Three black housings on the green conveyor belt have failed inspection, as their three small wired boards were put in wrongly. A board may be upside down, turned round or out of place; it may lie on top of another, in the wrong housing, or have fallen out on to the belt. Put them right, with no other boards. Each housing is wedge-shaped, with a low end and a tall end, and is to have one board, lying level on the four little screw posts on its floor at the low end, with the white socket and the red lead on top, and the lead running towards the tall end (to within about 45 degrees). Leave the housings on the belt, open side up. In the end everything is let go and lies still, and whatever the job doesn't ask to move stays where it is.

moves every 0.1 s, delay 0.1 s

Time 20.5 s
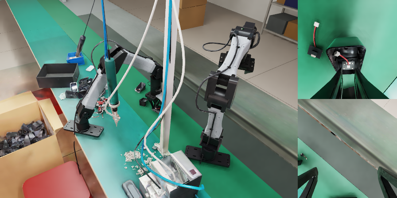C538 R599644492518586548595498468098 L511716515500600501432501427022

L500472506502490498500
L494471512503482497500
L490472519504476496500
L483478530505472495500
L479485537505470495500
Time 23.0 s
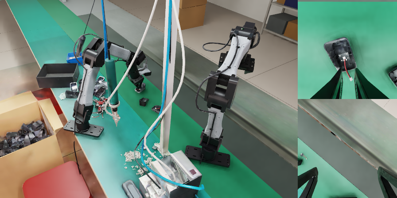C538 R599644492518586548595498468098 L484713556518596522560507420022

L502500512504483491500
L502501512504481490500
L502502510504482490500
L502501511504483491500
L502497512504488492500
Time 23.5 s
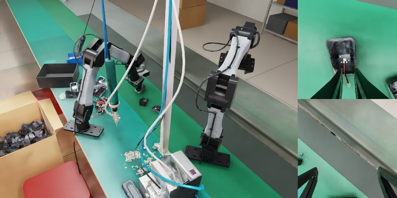C538 R599644492518586548595498468098 L484716556521594526574502433022

L503494512505492494500
L502494511505494496500
L501495509504496497500
L500496508504496497500
L500496508504497498500
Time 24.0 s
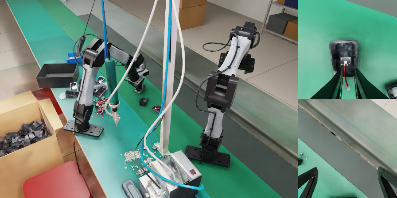C538 R599644492518586548595498468098 L484716558523593528578500437022

L500496507504497498500
L500497506503498499500
L499499504
L498500502
L498501501
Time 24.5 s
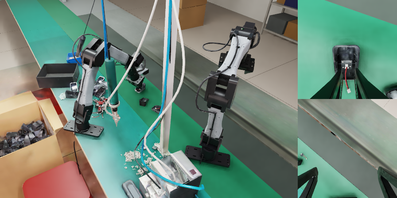C538 R599644492518586548595498468098 L485715559525592531579499439022

L498501500
hold
hold
hold
L500503499
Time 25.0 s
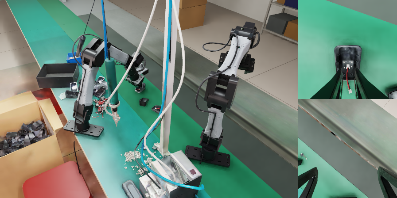C538 R599644492518586548595498468098 L484715559524592531579500439022

L500505499
L501507500
L501509500500501501500
L501510501
L501512500
L501512499
L501512499
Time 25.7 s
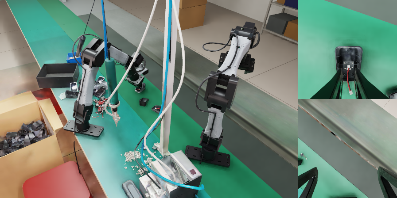C538 R599644492518586548595498468098 L485715560524591533579501439022

L501512498
L501512498
L500513498498502501500
L500512498498502501500
L500512497498502501500
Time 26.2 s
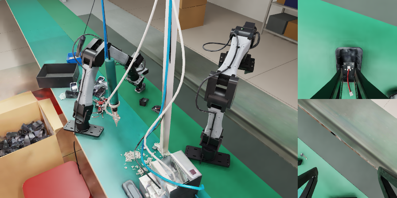C538 R599644492518586548595498468098 L485715560524591533579501439022

L500510497
L500506498
hold
hold
hold
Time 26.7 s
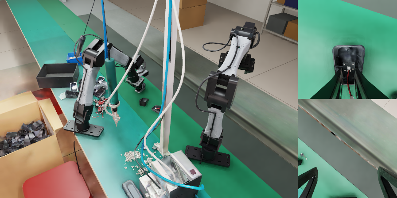C538 R599644492518586548595498468098 L484718560523592532579501438022

hold
L501500498
L502500497
L502500497
L503499498
L503499498
L502499499
L502499499
L502499499
L502499499
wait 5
